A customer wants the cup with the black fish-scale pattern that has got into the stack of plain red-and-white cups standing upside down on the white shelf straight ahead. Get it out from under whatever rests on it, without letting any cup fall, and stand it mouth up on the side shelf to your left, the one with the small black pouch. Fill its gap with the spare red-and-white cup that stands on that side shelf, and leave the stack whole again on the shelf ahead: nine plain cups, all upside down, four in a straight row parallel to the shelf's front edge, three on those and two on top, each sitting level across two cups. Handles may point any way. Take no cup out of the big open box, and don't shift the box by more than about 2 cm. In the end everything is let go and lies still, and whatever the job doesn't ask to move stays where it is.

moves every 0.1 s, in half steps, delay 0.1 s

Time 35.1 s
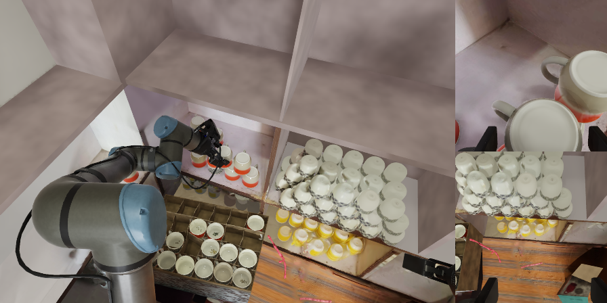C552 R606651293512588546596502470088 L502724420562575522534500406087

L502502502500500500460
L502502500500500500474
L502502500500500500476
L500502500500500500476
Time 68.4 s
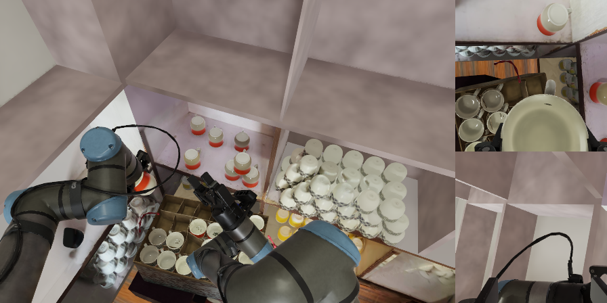C552 R480659357440435548450576541088 L438685367500594533543470585067

L588414494513532473490
L586414494513532473490
L586416492513534471490
L582420493511534472490
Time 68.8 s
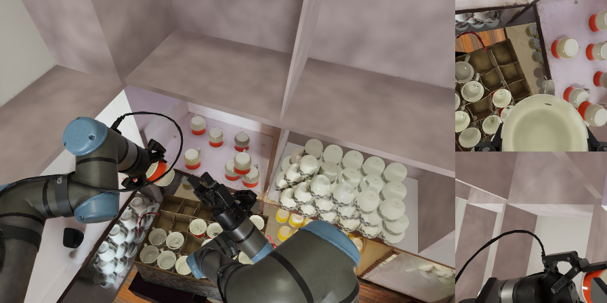C552 R480659357440435548450576541088 L455670365523589538553456572067

L580422494511534472490
L564434494510528478490
L552448495509522482490
L534464496506516487490
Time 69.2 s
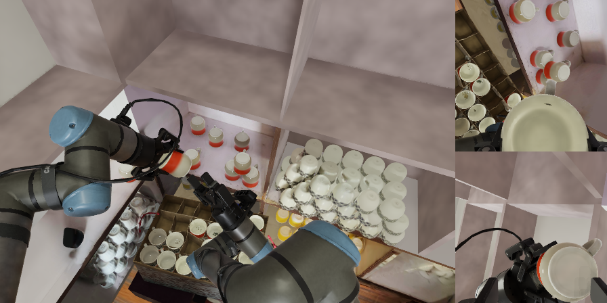C552 R480659357440435548450576541088 L468657364545581537558442557067

L528470495504512489490
L512484498503506493490
L506494499
hold
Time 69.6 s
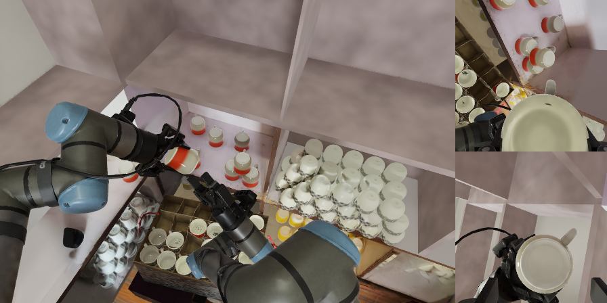C552 R480659357440435548450576541088 L473653364552578535558437552067

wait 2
R495494505
R490490512
R483484517
R481480520502498500500
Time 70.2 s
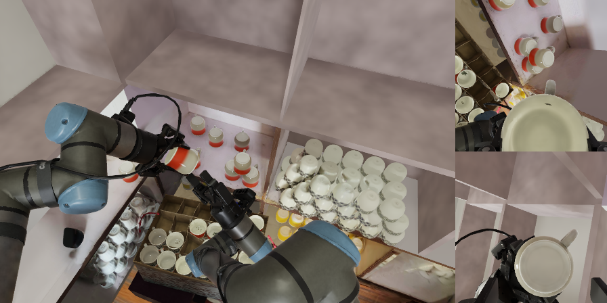C552 R479658358440435548450576541088 L473653364552577536558437552067

R479480520
R479480520
R481484518
R482486515
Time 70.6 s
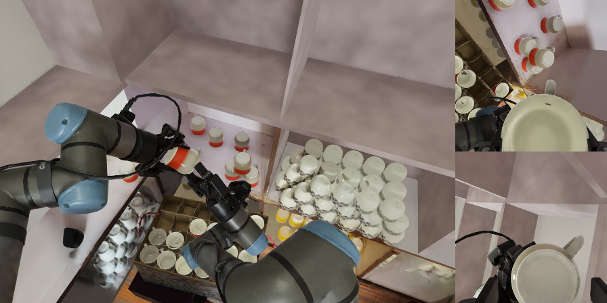C552 R475654362440435546450576541088 L473653364552577536558437552067

R488490510
R489492508
R493494505
R493496505
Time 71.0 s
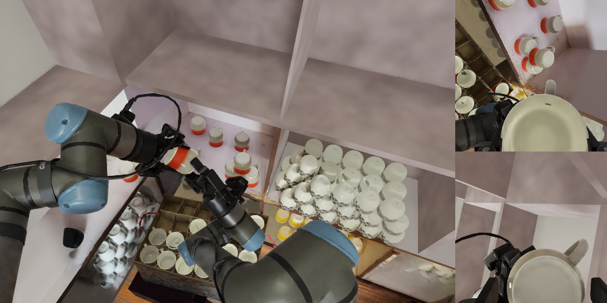C552 R473651363440435546450576541088 L473653364552577536558437552067

R496498503
R496498503
R498500500500500500460
R498500502500500500460
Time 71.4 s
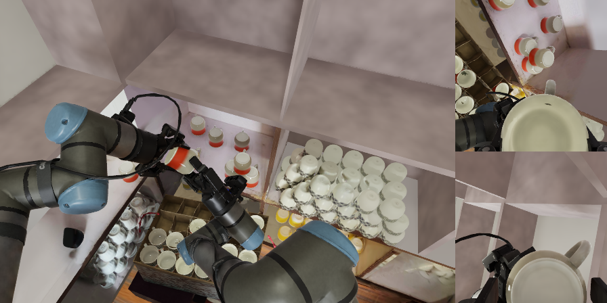C552 R473651364440435546450576541087 L473653364552577536558437552067

R498500500500500500460
R498500500500500500473
R500500500500500500475
R500500500500500500475
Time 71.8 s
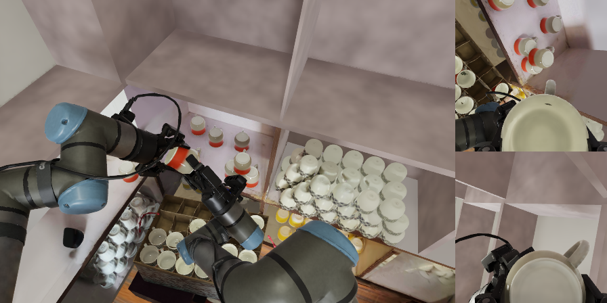C552 R473651364440435546450576541069 L473652364552577536558437552067

R500500500500500500475
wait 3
L500500500500500500520
L498500500500500500520
L498500500500500500520
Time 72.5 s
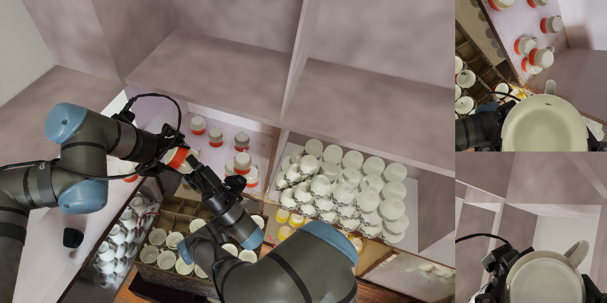C552 R473651364440435546450576541069 L473652364552577536558437552071

L498500500500500500513
L495492497
L491486494
L484474489
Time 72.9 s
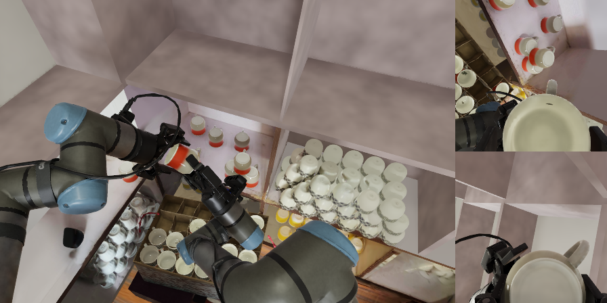C552 R473651364440435546450576541069 L472652363552577536558437552087

L479466487
L468448479
L458438473
L458438473
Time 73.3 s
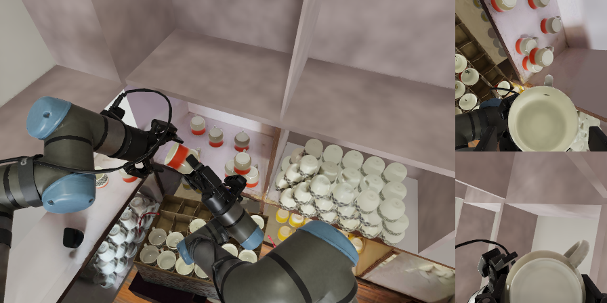C552 R473651364440435546450576541069 L468645360553577536558437552087

L463446478
L479468487
L491486496
hold
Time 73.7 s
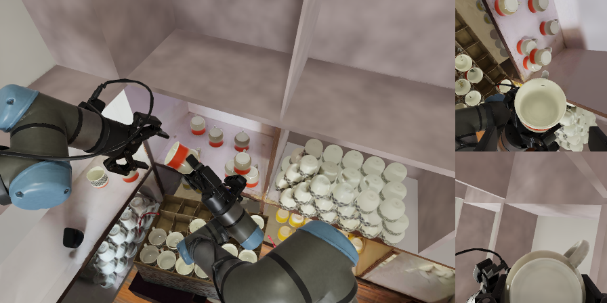C552 R473651364440435546450576541069 L462637356552577536558437552087

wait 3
R498500502
R494502511499504496490
R490506524498508490490
R487512539497512484490
R483512550496516480490
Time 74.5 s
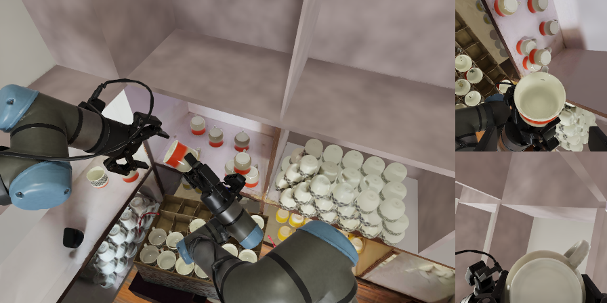C552 R471652367439438549454578542069 L462637357552577536558437552087

R481516560495518474490
R478522571495522470490
R479526577494522465490
R479532583495524460490
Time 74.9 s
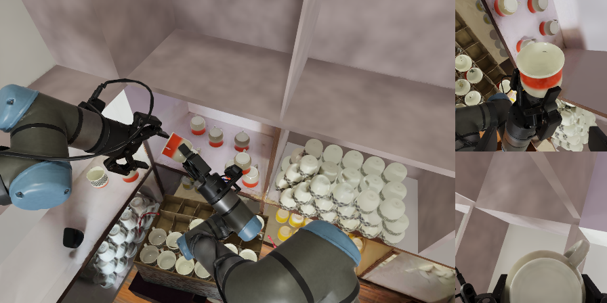C552 R467656378435450558473586544069 L462637357552577536558437552087

R479540587494524456490
R482546589493522452490
R484556590493522448490
R489562587494518442490
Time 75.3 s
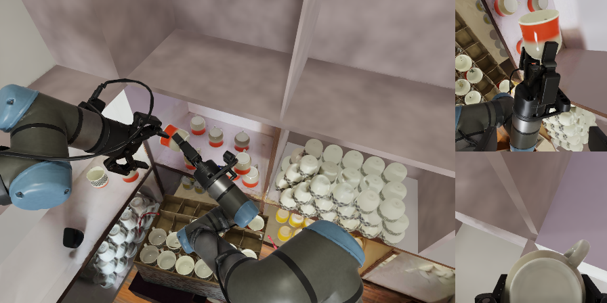C552 R463664394433472569505591541069 L462637357552577536558437552087

R493570585495516440490
R500576579493512438490
R505582572492510436490
R512586565492506434490
